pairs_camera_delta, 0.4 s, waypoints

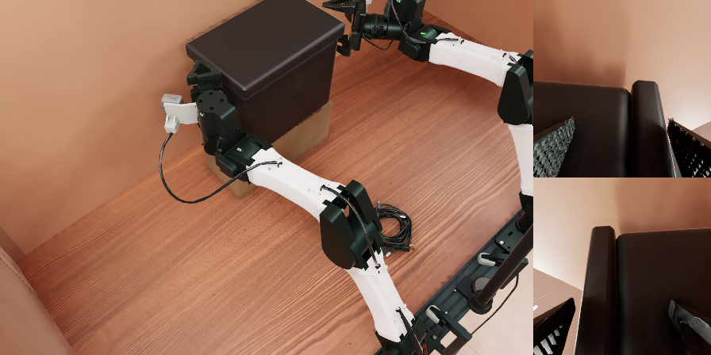R 140 -369 1159, -99 -9 7, -1 64 77, 91. L -134 -210 1048, -22 -78 58, -6 -59 -81, 91. Camera 1090, 0 -58 -81

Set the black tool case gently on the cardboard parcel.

R: position x=+0 y=-3 z=-7 rotation rx=+0.7 ry=-0.8 rz=+0.5 grip=+1 | L: position x=+4 y=-8 z=-16 rotation rx=+1.2 ry=-1.1 rz=+0.8
